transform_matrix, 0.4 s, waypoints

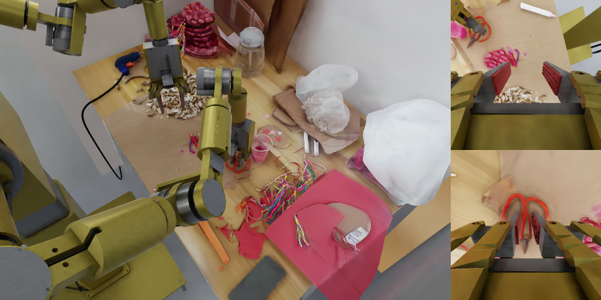R 554 -150 -1, 4 2 -100, -46 89 0, 17. L 447 36 152, -8 -19 -98, -93 38 1, 54. Camera 182 -609 857, 34 48 -81, 81 -58 0
right matrix: -0.889 -0.455 0.040 0.554 -0.455 0.890 0.021 -0.150 -0.045 0.001 -0.999 -0.001; gripper: 0.017
left matrix: -0.367 -0.926 -0.084 0.447 -0.907 0.376 -0.190 0.036 0.207 0.007 -0.978 0.152; gripper: 0.054

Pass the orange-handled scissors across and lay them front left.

right matrix: -0.891 -0.452 0.042 0.551 -0.452 0.892 0.019 -0.148 -0.046 -0.002 -0.999 0.009; gripper: 0.011
left matrix: -0.358 -0.930 -0.082 0.449 -0.911 0.367 -0.189 0.038 0.206 0.007 -0.978 0.153
